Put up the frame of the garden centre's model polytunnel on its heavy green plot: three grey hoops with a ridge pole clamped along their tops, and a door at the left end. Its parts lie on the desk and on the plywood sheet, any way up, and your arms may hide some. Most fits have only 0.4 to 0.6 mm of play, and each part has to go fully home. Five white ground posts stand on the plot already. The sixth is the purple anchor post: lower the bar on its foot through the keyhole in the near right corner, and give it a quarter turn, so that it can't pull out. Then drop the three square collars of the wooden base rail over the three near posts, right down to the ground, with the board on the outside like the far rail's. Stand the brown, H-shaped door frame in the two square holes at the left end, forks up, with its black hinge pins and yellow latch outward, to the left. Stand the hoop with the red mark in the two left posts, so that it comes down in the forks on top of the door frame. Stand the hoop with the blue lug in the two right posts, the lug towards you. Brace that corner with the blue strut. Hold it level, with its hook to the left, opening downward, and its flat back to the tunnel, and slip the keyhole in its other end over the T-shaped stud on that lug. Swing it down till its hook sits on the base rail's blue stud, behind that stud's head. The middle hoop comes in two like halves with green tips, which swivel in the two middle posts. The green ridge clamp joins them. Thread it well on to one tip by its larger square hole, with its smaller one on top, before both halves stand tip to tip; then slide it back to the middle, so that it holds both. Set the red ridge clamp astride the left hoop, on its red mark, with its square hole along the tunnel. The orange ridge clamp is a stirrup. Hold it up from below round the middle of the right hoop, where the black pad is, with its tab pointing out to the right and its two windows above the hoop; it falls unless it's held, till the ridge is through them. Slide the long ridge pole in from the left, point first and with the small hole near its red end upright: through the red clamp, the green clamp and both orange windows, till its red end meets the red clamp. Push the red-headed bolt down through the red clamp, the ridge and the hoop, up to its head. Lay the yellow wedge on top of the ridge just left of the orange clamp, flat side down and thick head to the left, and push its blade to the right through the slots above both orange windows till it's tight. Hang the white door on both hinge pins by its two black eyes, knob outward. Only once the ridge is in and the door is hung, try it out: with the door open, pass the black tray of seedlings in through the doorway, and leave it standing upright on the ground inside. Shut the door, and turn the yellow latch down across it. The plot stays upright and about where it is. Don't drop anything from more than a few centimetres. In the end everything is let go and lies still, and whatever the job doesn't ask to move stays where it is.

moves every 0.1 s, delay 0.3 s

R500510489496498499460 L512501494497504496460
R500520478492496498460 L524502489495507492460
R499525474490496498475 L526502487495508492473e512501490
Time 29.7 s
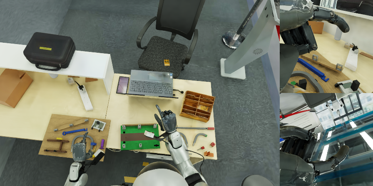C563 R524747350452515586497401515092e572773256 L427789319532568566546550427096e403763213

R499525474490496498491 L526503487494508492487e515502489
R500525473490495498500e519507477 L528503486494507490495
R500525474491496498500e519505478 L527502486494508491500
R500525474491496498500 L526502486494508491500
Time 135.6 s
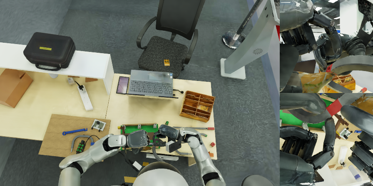C563 R521757309428555456432460561011e594769261 L517753302570571503433567469033e413759277

L505503499
L503502499
Le499497504
Le498496504
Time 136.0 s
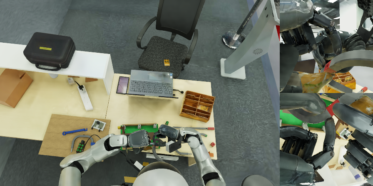C563 R521757309428555456432460561011e594769262 L518754303570571503433567469033e414759278

hold
hold
hold
L500499500500501501470
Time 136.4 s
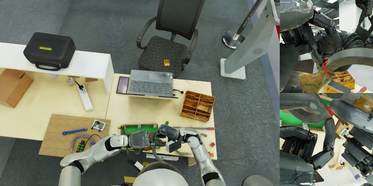C563 R521757309428555456432460561011e594769262 L519755303570571503433567470033e414758279

L500500500500501501470
L500500500500500500492
L500500500500500500492
L500500500500500500492
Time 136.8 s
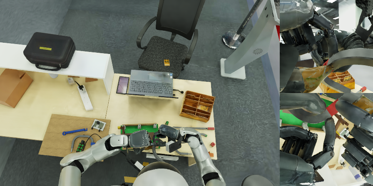C563 R521757309428554457432460561010e594769262 L519755303570572503432567470012e414758279

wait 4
R500500500500500500523
R500500500500500500523
R500500500500500500514
hold
hold
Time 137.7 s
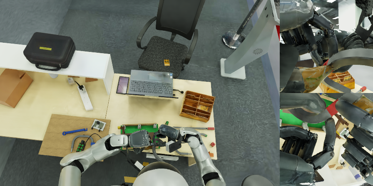C563 R521757309428554457432460561018e594769262 L519755303570572503432567470012e414758279

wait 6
R508494505
R516488510
R520484513
R520484513
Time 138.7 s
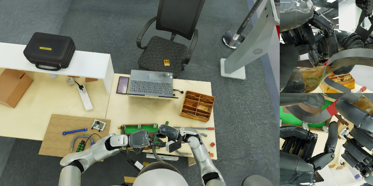C563 R522757309428554456432460561025e595769262 L519755303570572503432567470012e414758279

R512491508e512491508
R504497503e508495504
hold
hold
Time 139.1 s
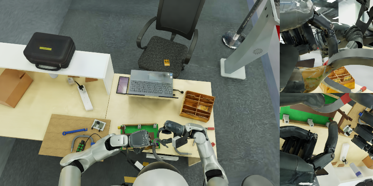C563 R529751313428554456432460561025e598766265 L519755303570572503432567470012e414758279

hold
L493492510498495500492
L487484521495491501492
L484482524494490501492
L484481525495489500492
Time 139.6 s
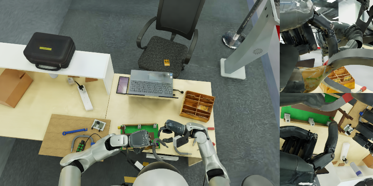C563 R529751314428554456432460561025e600765266 L519754303570572503433567469012e413757279

Re507496502 L484481525495489501492
Re508496502 L485482524495490501492
R497514498498503501513 L482483524496490501492
R492526495497506504513 L479485524496490502492
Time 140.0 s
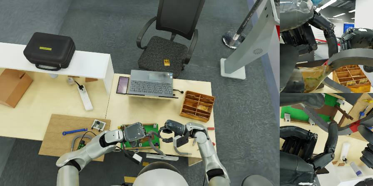C563 R529751314428554457432460561025e600765266 L512747313568573507438563453012e410756280

R490533491495507505508 L478486524496490503492
R490532490495507505500 L476489523498491505492
R490533490495507505500 L473491523500492507492
R490532491495506505500 L473492523500492507492
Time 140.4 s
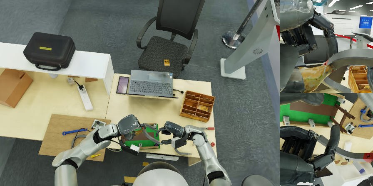C563 R527757313424551460438459566034e601767261 L505741323565575512445557439012e406752281

R490534491495507505500 L478496517503496509492
R489535490495508506500 L483501511506500511492
R490532490495507505500 L486502508507501510492
R490531491495506505500 L490505505507503510492
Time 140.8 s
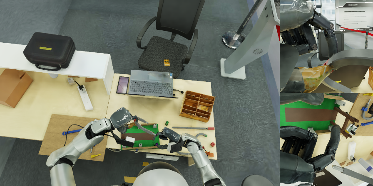C563 R524770311416543466448458575035e597773251 L495738332556581517447551433012e401747283

R490533491495507505500 L493508502507505510492
R490531491495507505500 L495507502506505509492
R494517493497503503500 L495511500507506510492
R497505497e504499501 L494515499509508512492
